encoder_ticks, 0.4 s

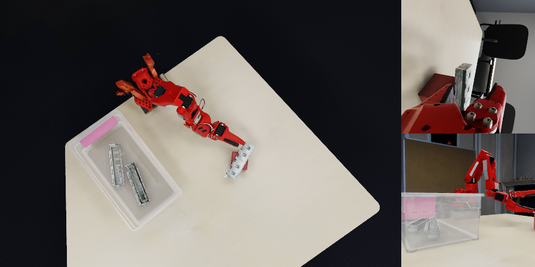R joints -26 36 50 -67 7, 259 127 76, 86 42 -30, 24 19 95, 45. Camera 378 -87 1436, -15 10 -98, 56 83 0
1754,2454,2612,1282,2122,45

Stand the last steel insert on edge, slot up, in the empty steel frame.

1751,2767,2453,987,2086,45
